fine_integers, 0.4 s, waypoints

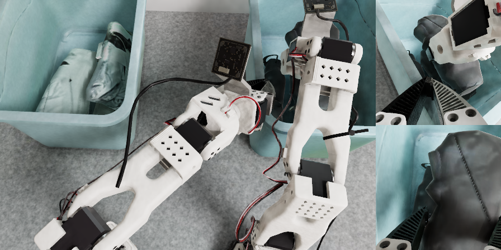R 284 -186 144, 47 -9 -88, 0 -99 10, 65. L 217 -122 192, 63 -67 -39, -54 -74 39, 0. Camera 1 -2 563, 40 -1 -92, 0 -100 1
28426,-18581,14371,29486,352,7393,6515,21717,-12192,19170,21540,-4044,11707,0

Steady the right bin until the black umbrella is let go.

28386,-18603,13955,29483,352,7401,4026,21547,-12102,18377,21572,-4120,11717,0
